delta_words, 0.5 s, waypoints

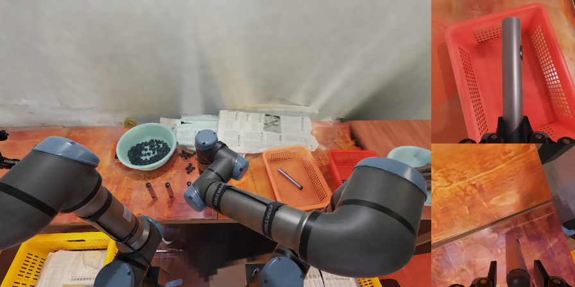R -33 838 457, 0 100 0, -34 0 -94, 43. L -789 726 474, 2 96 29, 100 -1 -5, 22. Camera 964, 0 77 64, 100 0 0

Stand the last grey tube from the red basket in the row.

R up 1 away 1 cw 14 open 1 L up 10 ccw 3 close 21
